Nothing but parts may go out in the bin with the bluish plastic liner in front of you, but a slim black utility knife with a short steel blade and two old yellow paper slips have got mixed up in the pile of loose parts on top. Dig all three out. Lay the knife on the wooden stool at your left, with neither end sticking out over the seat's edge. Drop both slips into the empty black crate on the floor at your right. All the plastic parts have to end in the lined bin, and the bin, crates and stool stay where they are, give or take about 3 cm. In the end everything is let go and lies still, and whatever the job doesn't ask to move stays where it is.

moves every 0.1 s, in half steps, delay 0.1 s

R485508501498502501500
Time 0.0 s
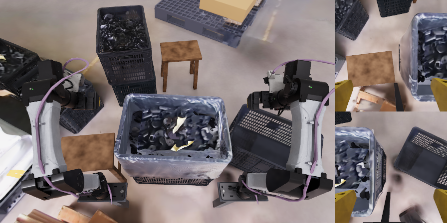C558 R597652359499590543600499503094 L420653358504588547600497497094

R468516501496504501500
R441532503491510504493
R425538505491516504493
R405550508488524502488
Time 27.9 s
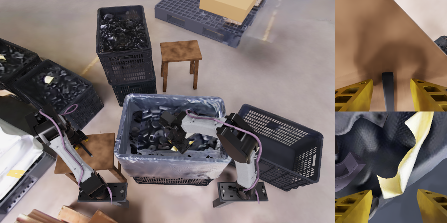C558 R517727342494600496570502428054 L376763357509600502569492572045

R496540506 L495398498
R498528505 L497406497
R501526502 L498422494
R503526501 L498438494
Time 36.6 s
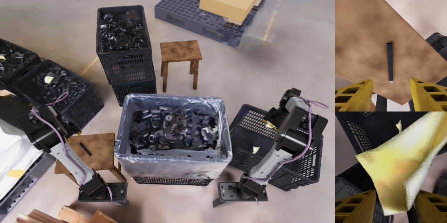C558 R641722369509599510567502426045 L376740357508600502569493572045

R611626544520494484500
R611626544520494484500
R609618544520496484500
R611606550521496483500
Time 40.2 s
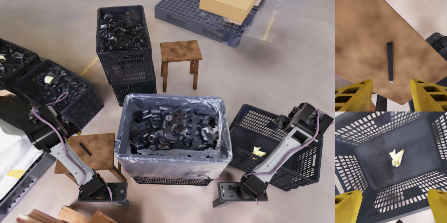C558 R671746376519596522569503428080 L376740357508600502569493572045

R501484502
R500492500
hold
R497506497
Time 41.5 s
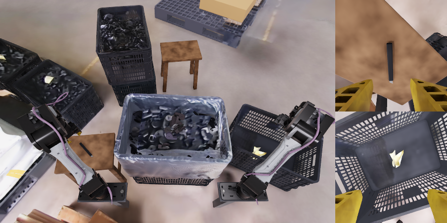C558 R671743377520595523569503428080 L376740357508600502569493572045

hold
hold
hold
hold
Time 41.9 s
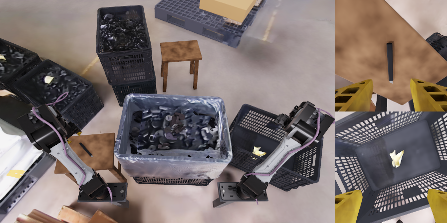C558 R671743377520595523569503428080 L376740357508600502569493572045

hold
hold
hold
hold
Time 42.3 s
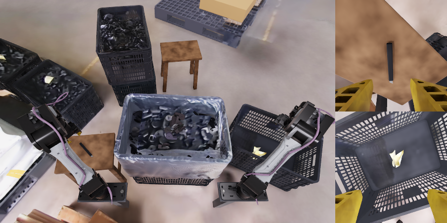C558 R671743377520595523569503428080 L376740357508600502569493572045

done
